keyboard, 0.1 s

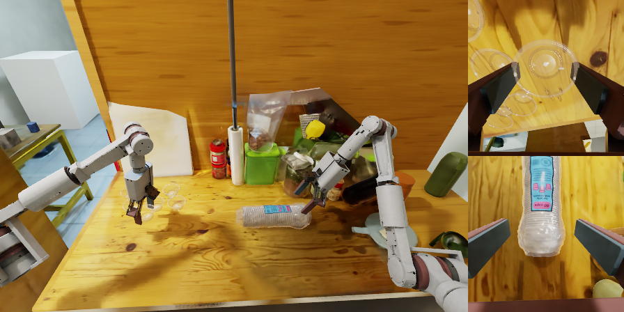R 218 534 528, -45 89 -2, -4 0 100, 77. L -294 571 512, -13 99 2, -24 -1 -97, 63. Base. Camera 623, 0 55 83, 100 0 0

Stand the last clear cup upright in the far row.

L> a2 w23 e2 x1
